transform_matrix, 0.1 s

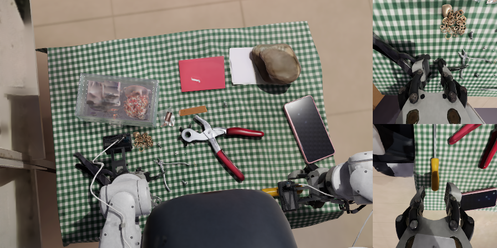R 175 -266 79, -1 43 -90, 100 1 -1, 49. L 272 141 18, 30 1 -96, 3 -100 0, 19. Camera 184 11 1301, 15 -2 -99, -14 -99 0
right matrix: -0.009 1.000 -0.010 0.175 0.903 0.012 0.430 -0.266 0.430 -0.005 -0.903 0.079; gripper: 0.049
left matrix: 0.955 0.033 0.295 0.272 0.031 -0.999 0.012 0.141 0.295 -0.002 -0.955 0.018; gripper: 0.019

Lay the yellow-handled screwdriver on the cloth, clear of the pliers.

right matrix: -0.009 1.000 -0.010 0.175 0.903 0.013 0.429 -0.266 0.429 -0.005 -0.903 0.079; gripper: 0.051
left matrix: 0.955 0.034 0.294 0.271 0.032 -0.999 0.012 0.142 0.294 -0.002 -0.956 0.011; gripper: 0.003
